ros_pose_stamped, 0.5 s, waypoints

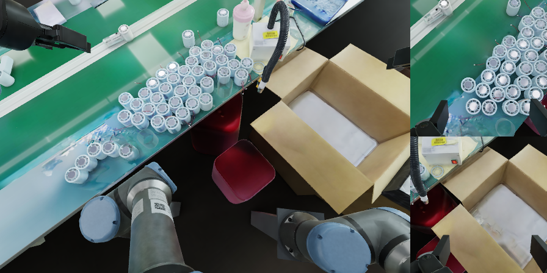R 372 -362 419, 49 0 -87, 3 -100 2, 87. L 375 360 419, 49 1 -87, -3 -100 -2, 87. Camera 76 1 743, 32 8 -94, 11 -99 -5
right_pose: {position: {x: 0.3720, y: -0.3623, z: 0.4185}, orientation: {x: 0.967, y: 0.015, z: 0.253, w: 0.005}}
right_gripper: {position: 0.0871}
left_pose: {position: {x: 0.3749, y: 0.3596, z: 0.4187}, orientation: {x: -0.967, y: 0.016, z: -0.255, w: 0.007}}
left_gripper: {position: 0.0873}

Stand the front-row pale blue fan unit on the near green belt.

left_pose: {position: {x: 0.3916, y: 0.3145, z: 0.3770}, orientation: {x: -0.972, y: -0.084, z: -0.221, w: 0.006}}
left_gripper: {position: 0.0696}
